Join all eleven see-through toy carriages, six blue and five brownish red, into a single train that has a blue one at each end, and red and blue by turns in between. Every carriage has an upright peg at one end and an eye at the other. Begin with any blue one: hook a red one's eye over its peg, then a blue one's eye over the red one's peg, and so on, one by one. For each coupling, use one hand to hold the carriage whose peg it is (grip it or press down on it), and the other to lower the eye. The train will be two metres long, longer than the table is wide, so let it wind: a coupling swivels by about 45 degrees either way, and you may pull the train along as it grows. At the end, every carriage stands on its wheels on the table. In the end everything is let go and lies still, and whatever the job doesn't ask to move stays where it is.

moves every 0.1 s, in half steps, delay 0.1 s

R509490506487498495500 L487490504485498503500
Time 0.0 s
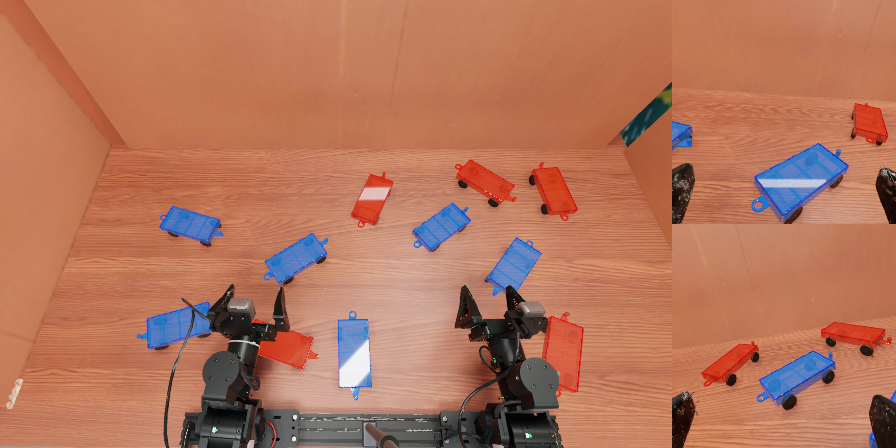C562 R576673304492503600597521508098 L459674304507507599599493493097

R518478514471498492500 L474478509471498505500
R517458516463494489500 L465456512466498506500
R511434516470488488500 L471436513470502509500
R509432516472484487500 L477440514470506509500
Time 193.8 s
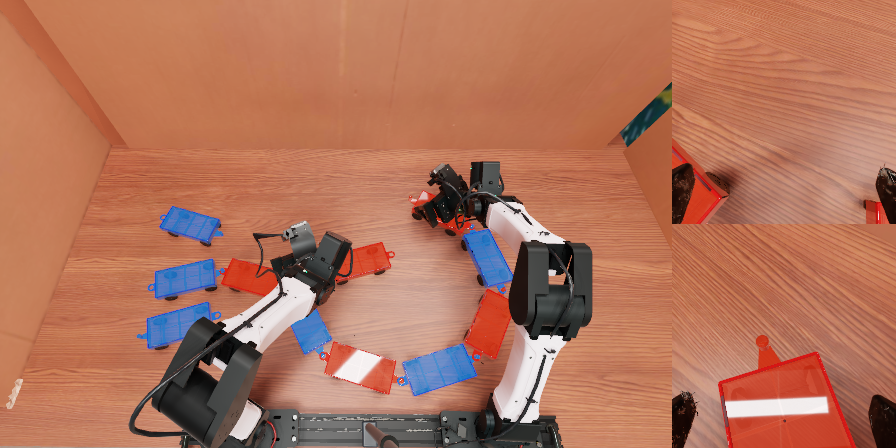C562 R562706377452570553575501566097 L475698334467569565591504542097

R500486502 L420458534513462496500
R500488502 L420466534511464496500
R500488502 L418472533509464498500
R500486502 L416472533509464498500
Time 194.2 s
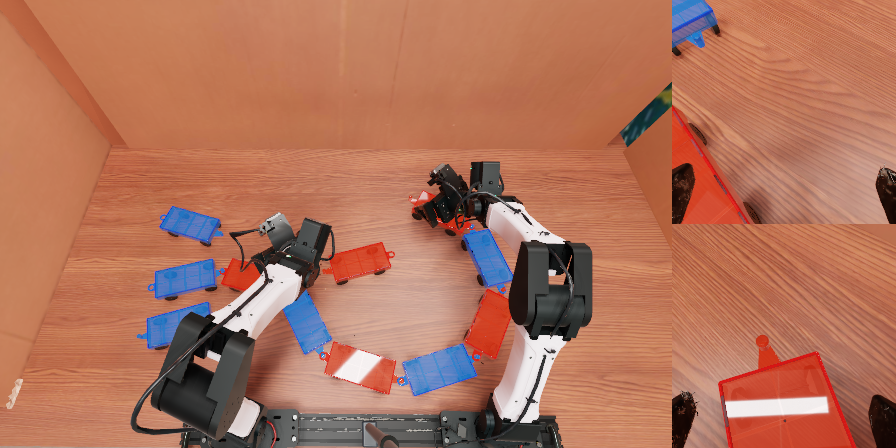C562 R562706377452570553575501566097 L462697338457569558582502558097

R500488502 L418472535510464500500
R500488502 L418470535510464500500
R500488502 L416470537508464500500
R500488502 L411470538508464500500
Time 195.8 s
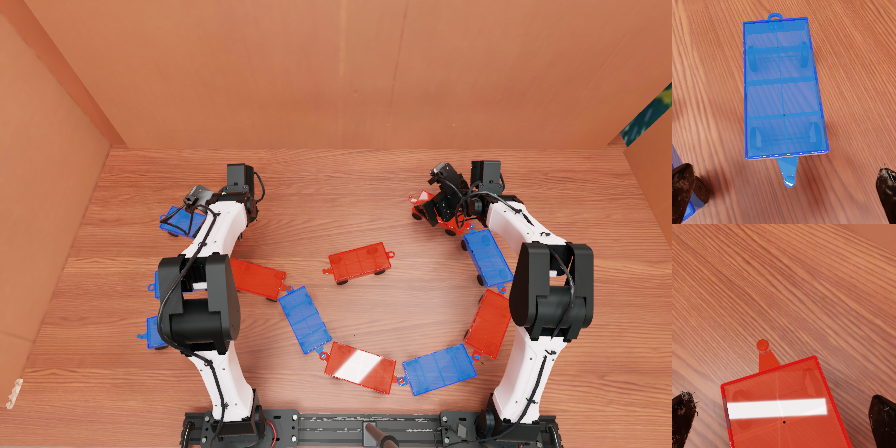C562 R562704377452570554575500566097 L418697354436573525538502593097

L433480520507476503500
L458490516507486503500
L477498512507494503500
L486502512506498501500
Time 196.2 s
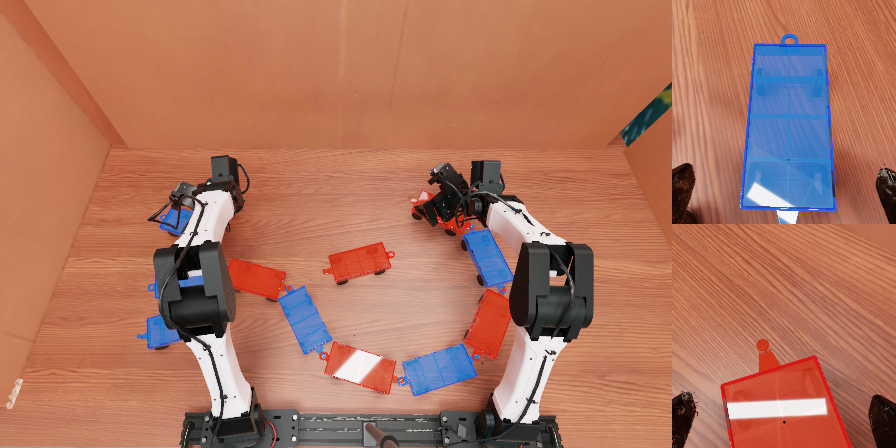C562 R562704377452570554575500566097 L410699357434573519529501596097

L486504508
L487506504
L491508502502500500500
L492508500
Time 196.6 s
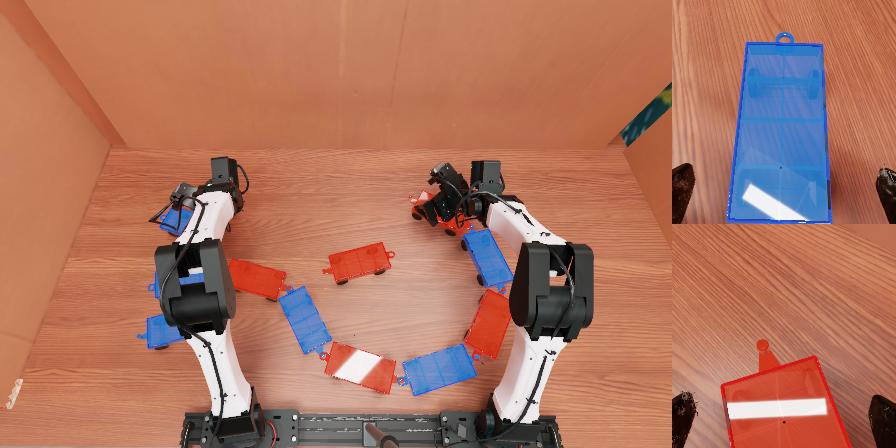C562 R562704377452570554575500566097 L409701359434573520528500596097

L492512499500502498500
L493514497
L493510495
L493506493
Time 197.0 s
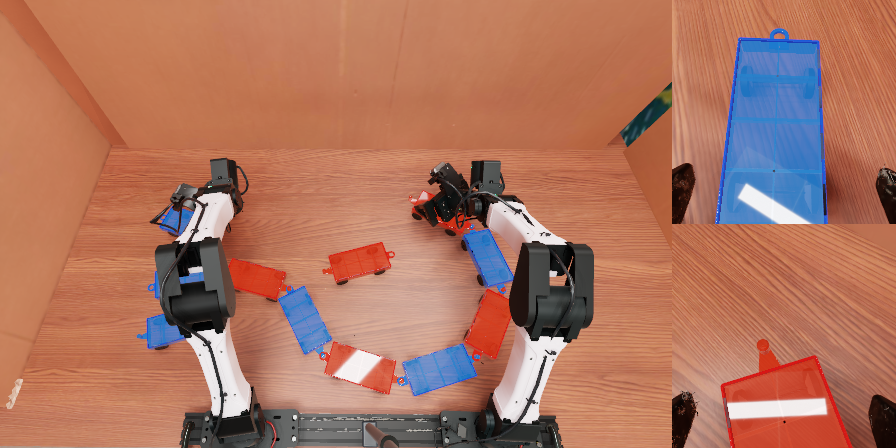C562 R562704377452570554575500566097 L409703359435573521529498596097

L495500493
L493498495
L493496495
L493496495
L493496495
L493496495
L493496495
L495496495
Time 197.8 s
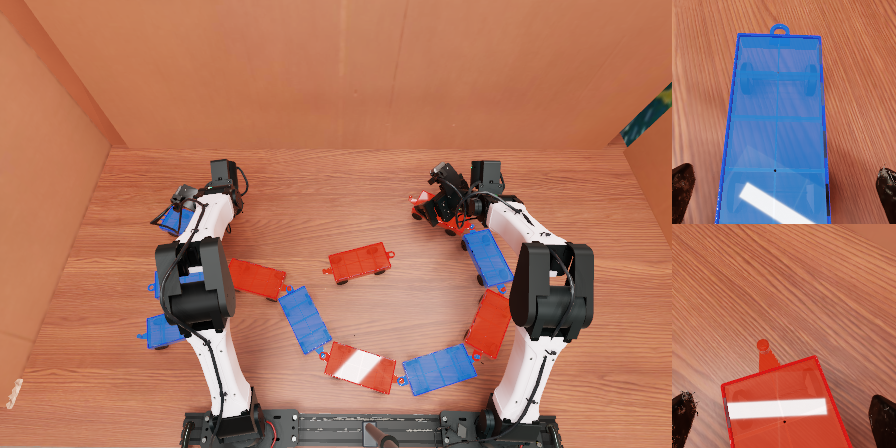C562 R562704377452570554575500566097 L408704359436574520529499596097

L496496497
L498494500
L498492500
L498492500
L496510499
L496524501
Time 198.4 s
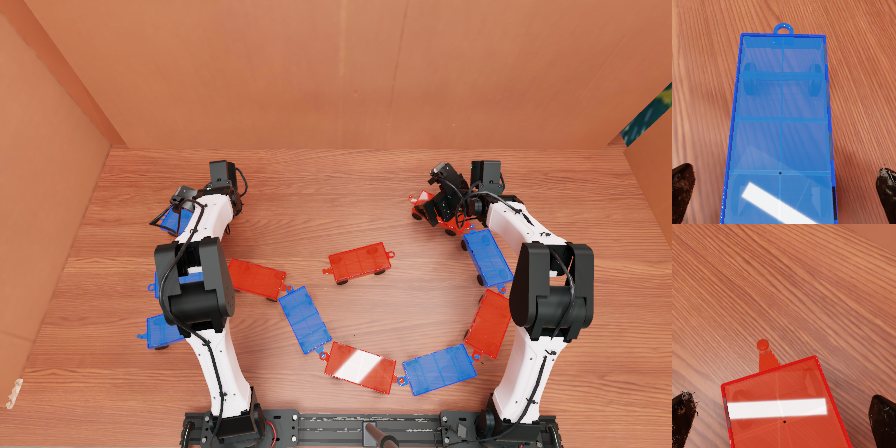C562 R562704377452570554575500566097 L408705359436574520529499596097

L494532497
L495534495
L497532495
L496524497
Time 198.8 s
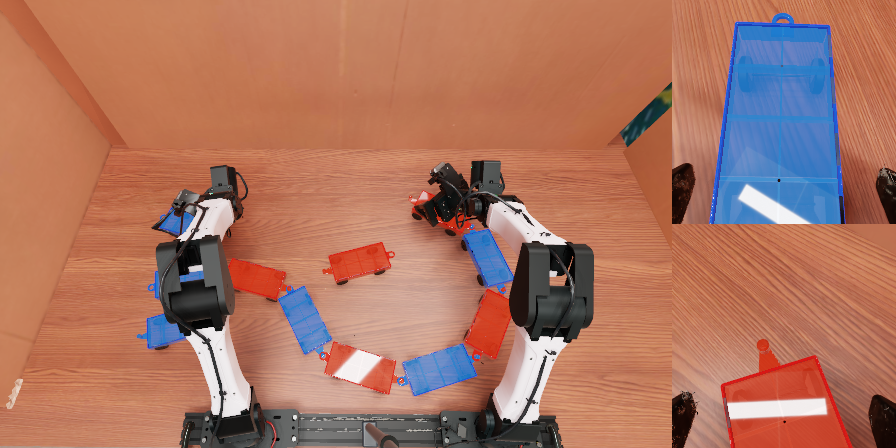C562 R562704377452570554575500566097 L407709359435573521529498596097

L498520498
L496520497496500499500
L498522498
L498520500
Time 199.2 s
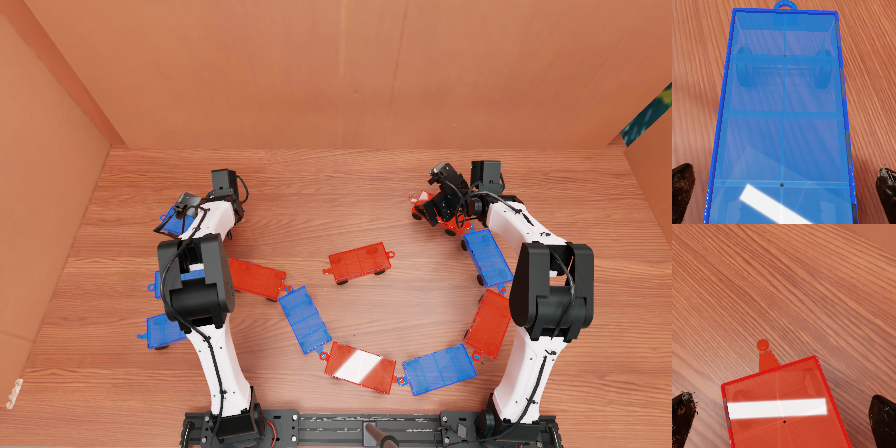C562 R562704377452570554575500566097 L407713358435574520529500596097

L498510502
L498504502
hold
hold
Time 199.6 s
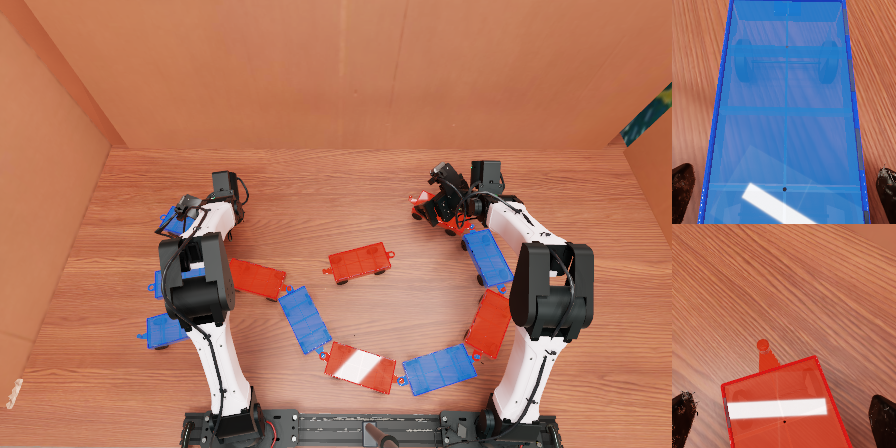C562 R562704377452570554575500566097 L407714358435574520529500596097

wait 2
R498500500500500500460 L500502500500500500461
R498500500500500500460 L500502500500500500461
R500500500500500500460 L500500500500500500482
R500500500500500500460 L500500500500500500489
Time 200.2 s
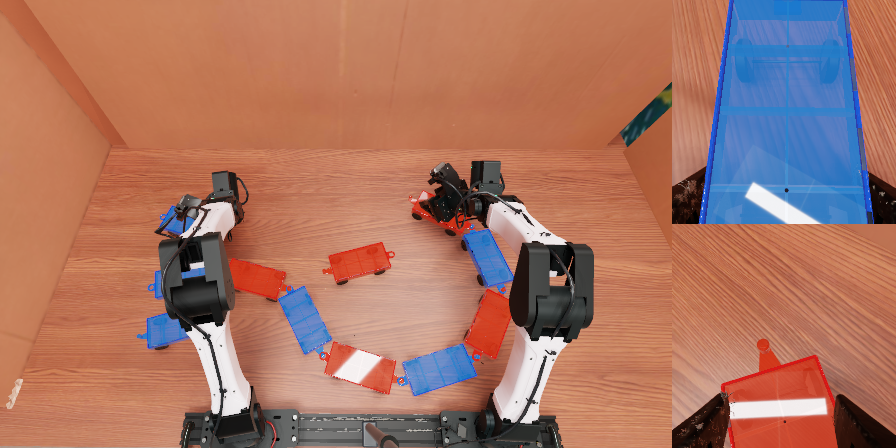C562 R562704377452570553575500566053 L407714359435574520529500596070

R500500500500500500460 L500500500500500500489
R500500500500500500473 L500500500500500500489
R500498500500500500489
hold
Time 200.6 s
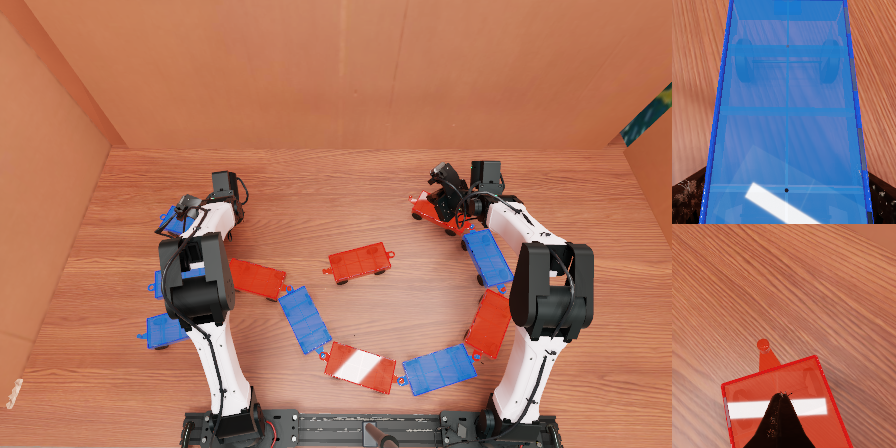C562 R562704377452570553575500566000 L407714359436574520529500596070

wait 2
R500502502 L502470498
R500506502 L504440499500502500490
R500508500 L506412503
R500508500 L518386514508512501490
R500508500 L528366526516520503490
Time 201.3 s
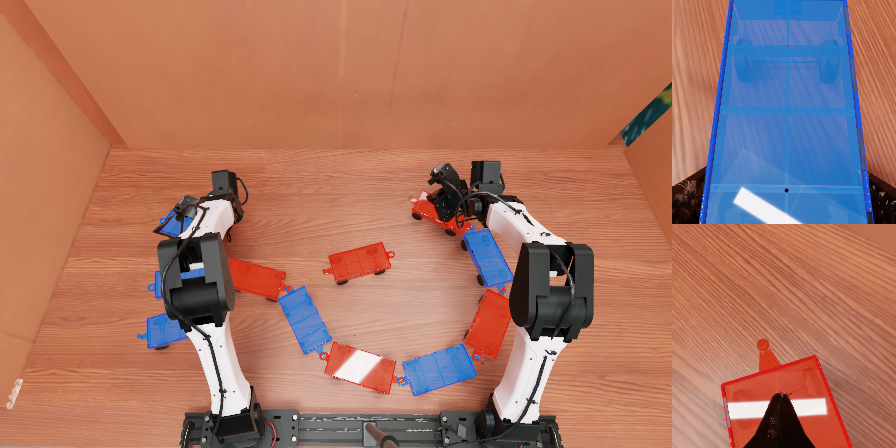C562 R562704377452570553575500566000 L407712355437576514530507595071

R500506502 L539350532518526503490
R500506502 L532378526516520503490
R500506502 L549408530514530503490
R500506502 L566432527512540502490
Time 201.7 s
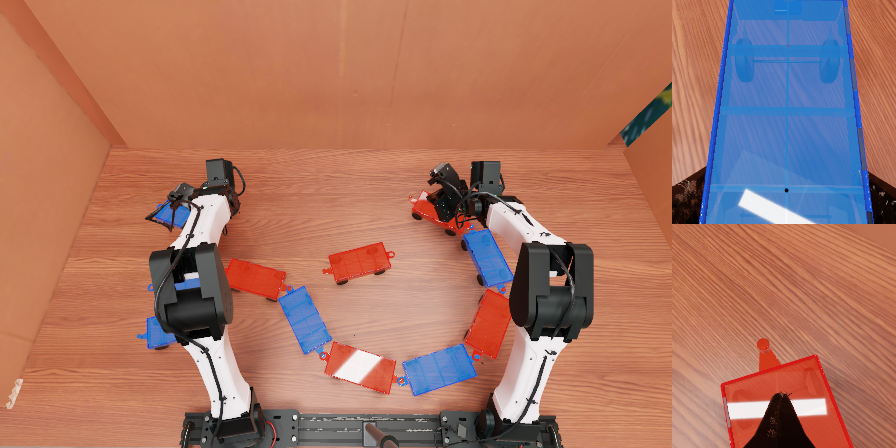C562 R562704377452570554575500566000 L410699358439575524540503592071

R500506502 L581444522508548501490
R500506502 L591452515506554501490
R500506502 L590456517504554501490
R500506500 L589458513504556501490
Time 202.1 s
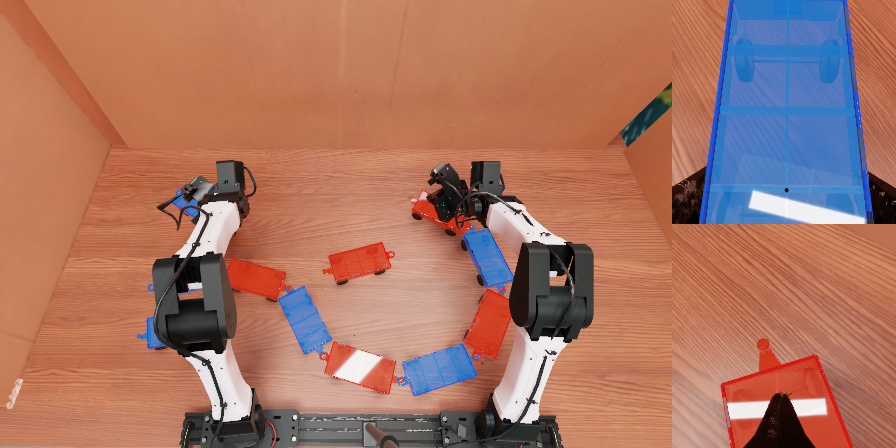C562 R562704377452570554575500566000 L422697360447575539560502580071

R500508500 L589458515504556501490
R500508500 L591458513504556501490
R500508500 L593458516506556501490
R500510498 L595458516506558499490
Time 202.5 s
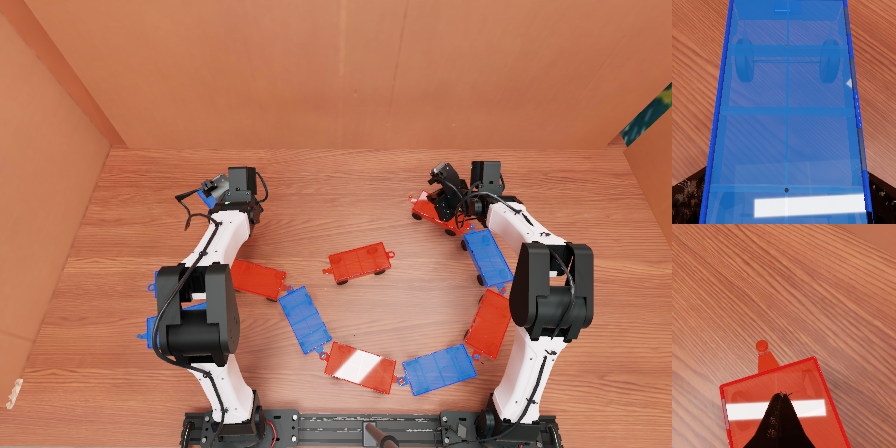C562 R562704377452569554575500566000 L434697362459576551579502561071

R500510498 L595458514506558499490
R500510500 L595458514506558499490
R500510498 L597458512508558500490
R500510498 L597456512508558500490
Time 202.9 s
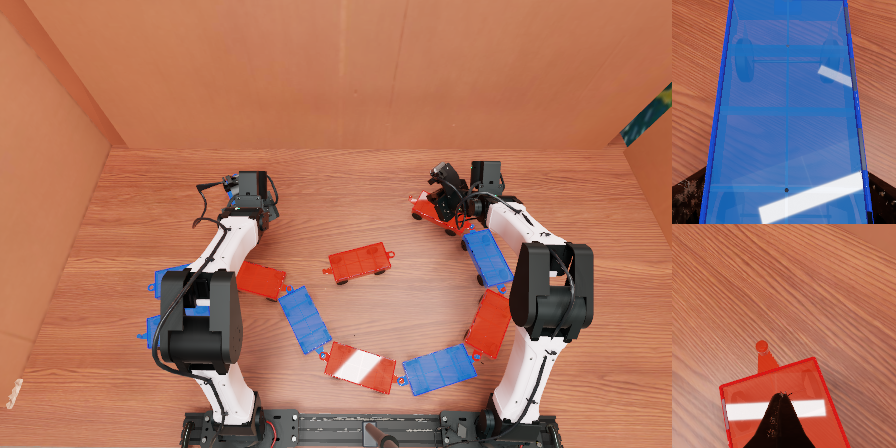C562 R562704377452569554575500566000 L446697364475576559593502538071

R500512498 L598456510508558500490
R500512498 L597454512509558498490
R500512498 L600454511509558498490
R500514498 L602454511509558498490
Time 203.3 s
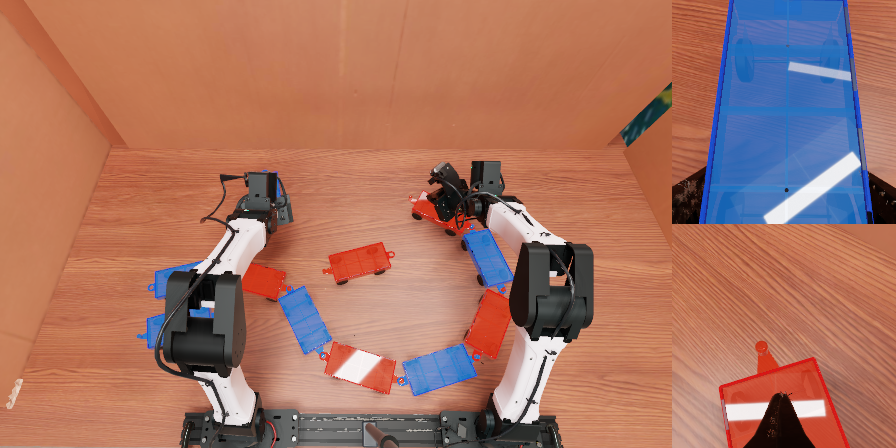C562 R562704378452569554575500566000 L457698365491578562599502512071

R500514498 L603452514511560498490
R500514498 L603450517511560496490
R500514498 L602450521511560496490
R500516498 L604452522511560496490
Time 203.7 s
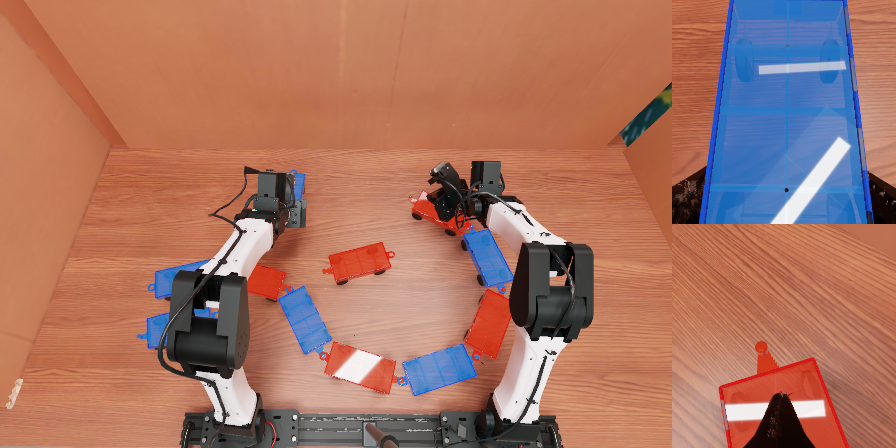C562 R562704378452569554575499566000 L470696366508577563599501486071

R500516498 L606464518509560498490
R501516496 L607472514507560497490
R501518496 L605470514507560497490
R501518496 L605466514507560495490
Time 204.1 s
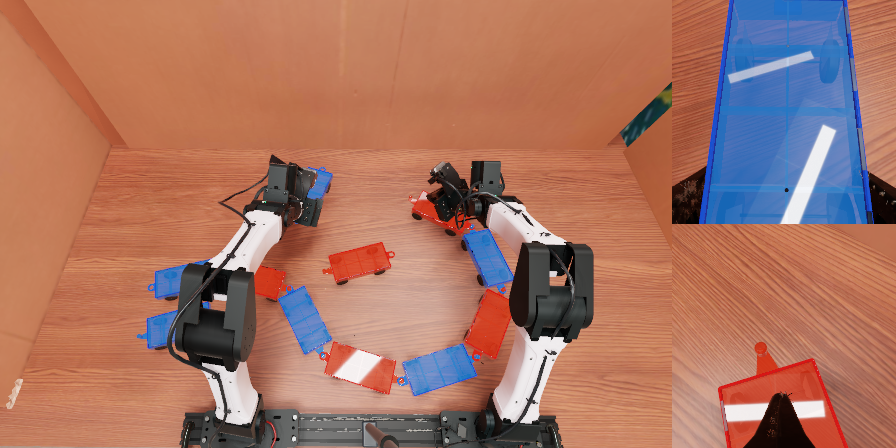C562 R562704378452569555575499566000 L482696368525578557592501460071

R501518496 L605464514509560496490
R501518496 L605464514509562496490
R499518496 L606464510509562496490
R499520496 L606464510509562494490
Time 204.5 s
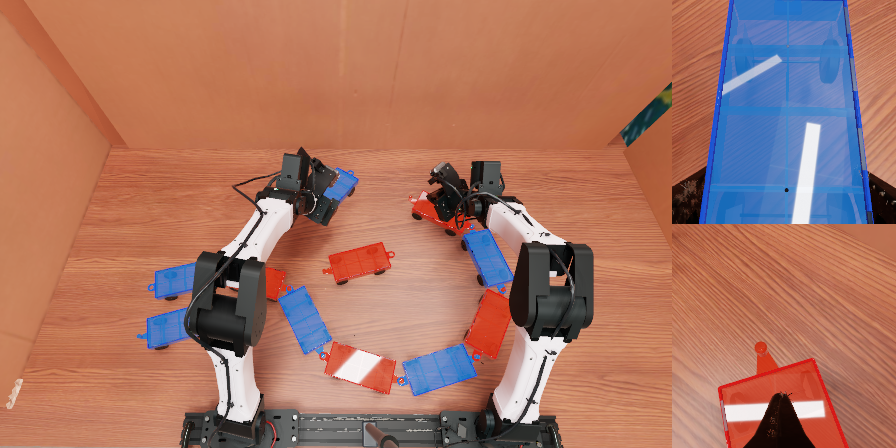C562 R562704378452569555575499566000 L493696369537579549580500439071

R501520496 L606464508509560494490
R501520496 L606464508510560492490
R501520496 L607466506510560492490
R501522496 L605466506510560492490
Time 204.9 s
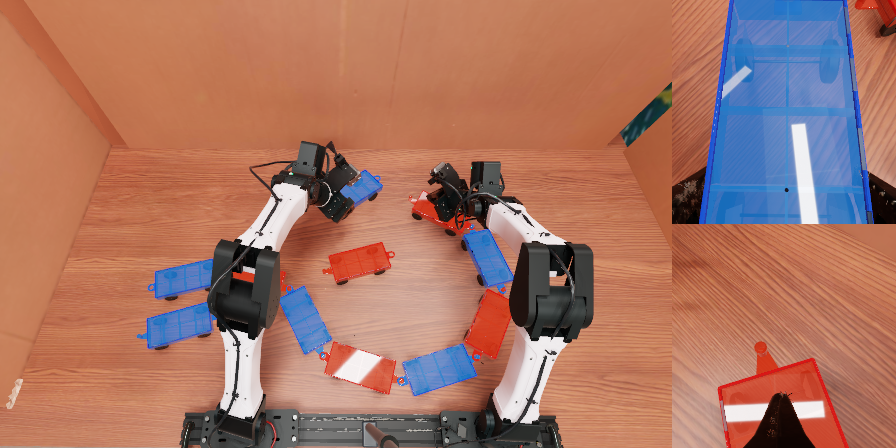C562 R562704378452569555575499566000 L507696371550580534558499418071

R501522496 L599486505512556490490
R499522496 L589502505512550490490
R499522496 L576512498508544491490
R499520496 L558502495508532491490
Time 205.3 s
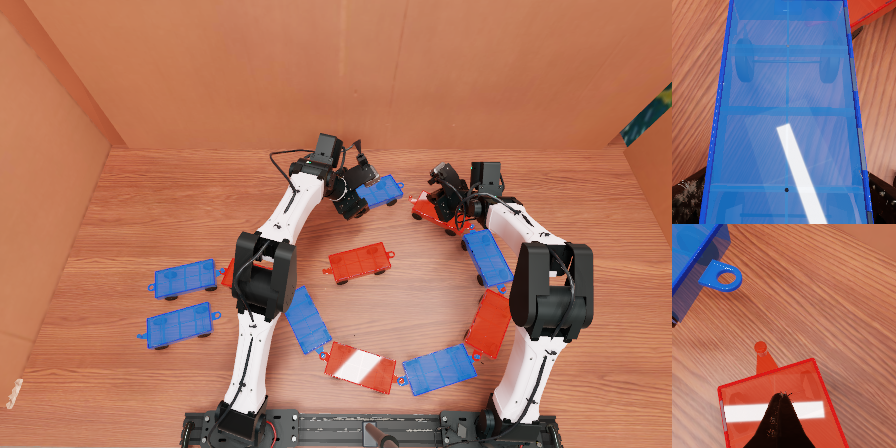C562 R562704378452569555575499566000 L516700372556579523540499408071

R501520496 L545494500510524488490
R501520496 L534486502511518486490
R501520496 L531490506509514485490
R501522496 L526496501507512487490
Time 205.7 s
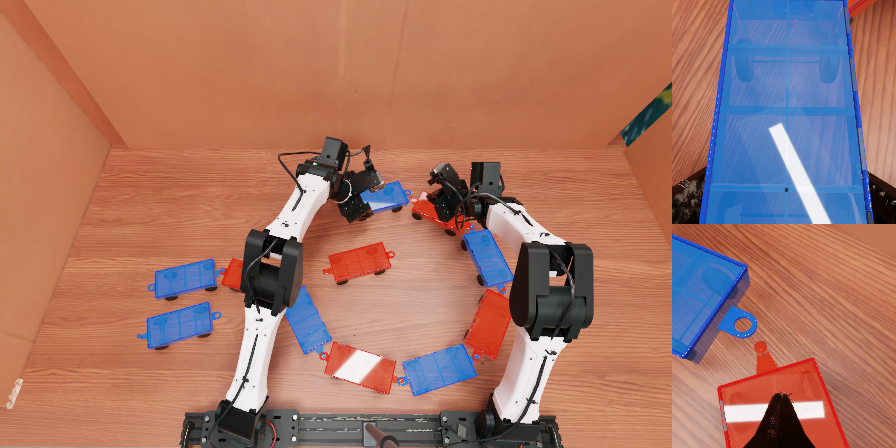C562 R562704378452569555575499566000 L520704373560578520530501405071

R498522498 L525500499504512489490
R498520498 L523502494502510490490
R500520498 L522506494500510490490
R500520498 L520508494500510490490
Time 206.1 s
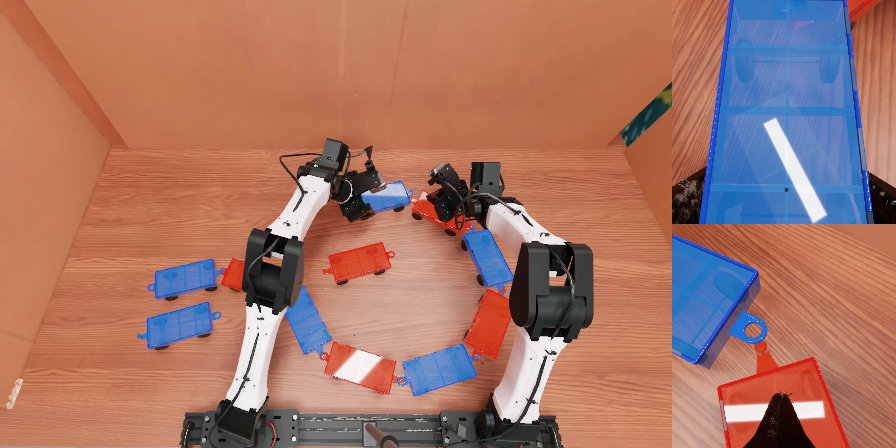C562 R562705378452569555575499566000 L521706374562576520528503404071

R500520498 L520506494500508490490
R500520498 L518500493500508492490
R500518498 L514494490498506491490
R500510498 L514492490498506491490
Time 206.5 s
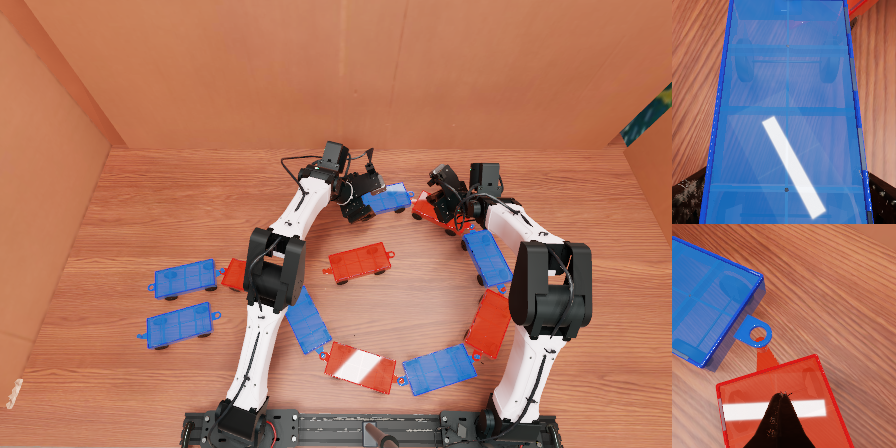C562 R562707377452569554575500566000 L522708375563575520526503404071

L514488492498506491490
L514490492497504493490
L514488492499504494490
L513486494499504494490
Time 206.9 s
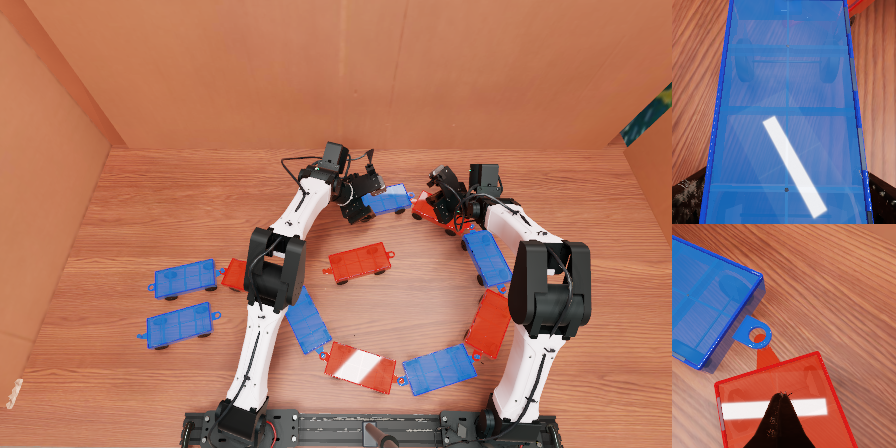C562 R562707377452570554575500566000 L522708374563575519526503403071

L513486494499504494490
L513486494499504494490
L513486494499504494490
L513486494499504494490
L511486494499504494490
L511486496501504494490
L508488500
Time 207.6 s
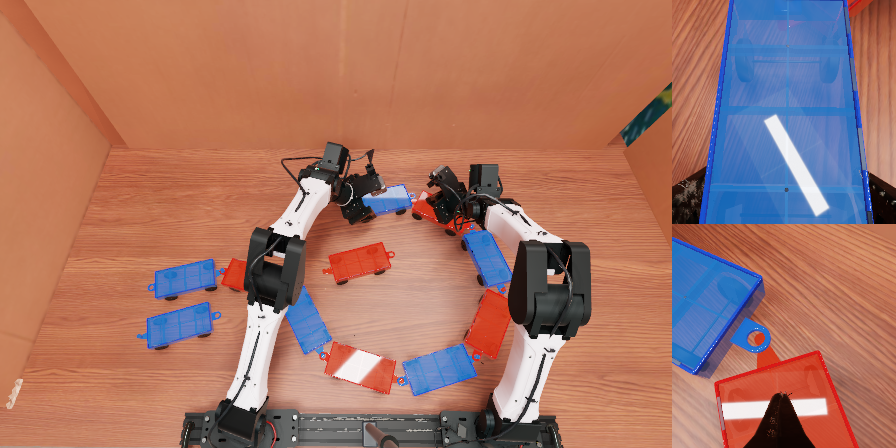C562 R562707377452570554575500566000 L523708374565574518525502403071

L506490499
L506490499
L506490501
L506490501
L506490501
L506490501
L506490501
L506490501
L506490501
L504490501
L504492501
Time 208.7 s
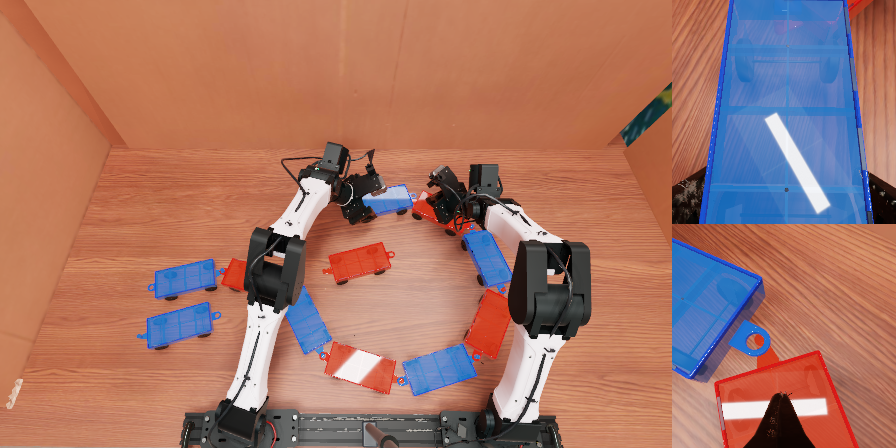C562 R562707377452570554575500566000 L523708373565574517524501403071

L504492501
L504492501
R500500500 L501496506
R500502500 L498500510502498498490
R500504500 L495504513
R500506500 L495506513
R500506500 L494506511
R500506500 L494502511
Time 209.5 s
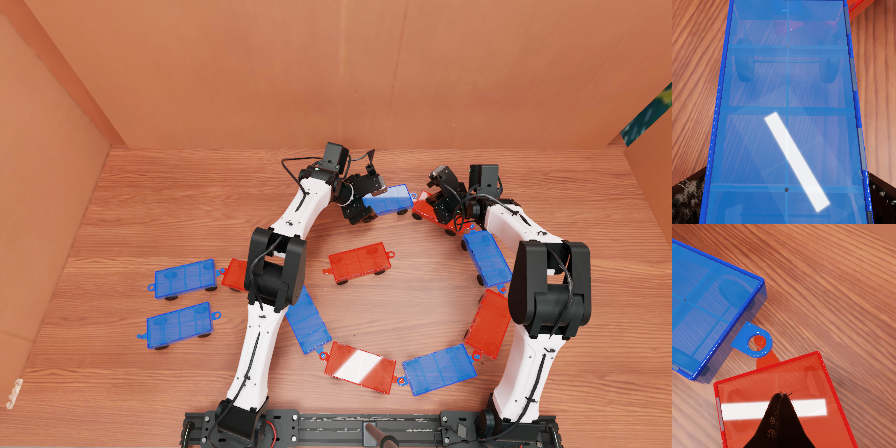C562 R562707377452569554575500566000 L523708374566573517524501403071

R500506498 L494498511
R500506498 L494496511
R500504500 L494496511
L494496511
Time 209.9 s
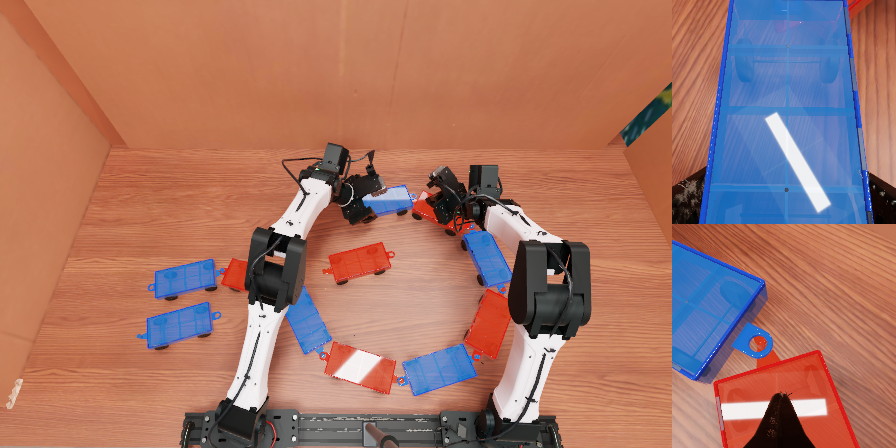C562 R562708377452569554575500566000 L523709374566573517524501403071

L494496511
L494496511
L494496511
L494496511
L494498511
L494498511
L494498509
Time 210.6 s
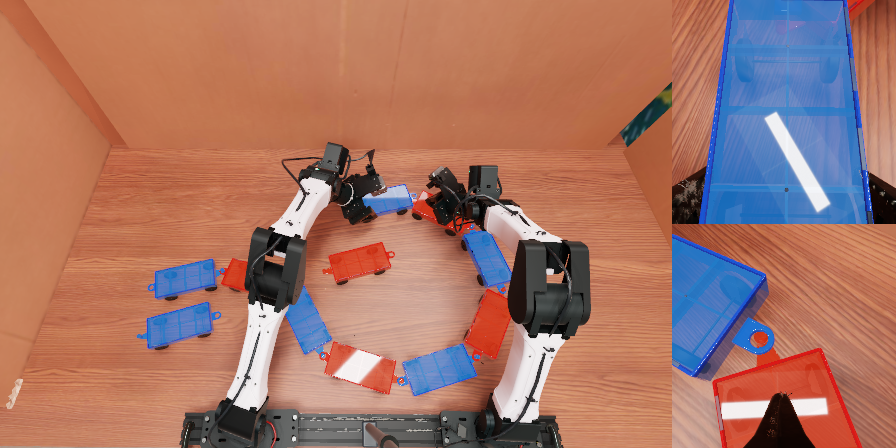C562 R562708377452570553575500566000 L523709374566573517524501403071

L495498507
L497498507
L495498507
L497498507
L495500507
L497498507
L495500507
L495500507
L495500507
L495500507
L497500506
R500498500 L495500507
L492500509
L492500509
L493500507
L495500505
L495500505
